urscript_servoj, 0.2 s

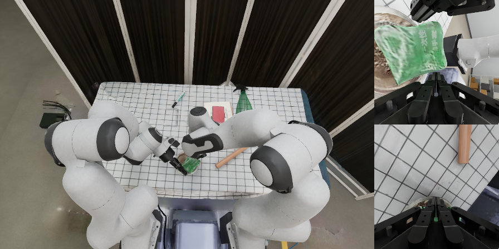R joints -11 9 44 -146 -3 140 48, 329 -18 86, -22 -5 -97, -82 -54 21, 1. L joints 42 17 -49 -155 -44 124 33, 238 51 85, -51 -67 -54, -47 -31 83, 1. Camera -86 44 1150, 49 0 -87, 2 -100 1
servoj([-0.1956, 0.1605, 0.7612, -2.5419, -0.0590, 2.4442, 0.8297]) # right
rq_move(251) # right
servoj([0.7338, 0.3045, -0.8525, -2.6990, -0.7695, 2.1689, 0.5828]) # left
rq_move(251) # left

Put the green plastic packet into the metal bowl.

servoj([-0.1696, 0.1981, 0.7556, -2.5582, -0.0936, 2.4550, 0.8650]) # right
rq_move(254) # right
servoj([0.7191, 0.3617, -0.8380, -2.6628, -0.7781, 2.1985, 0.5814]) # left
rq_move(255) # left
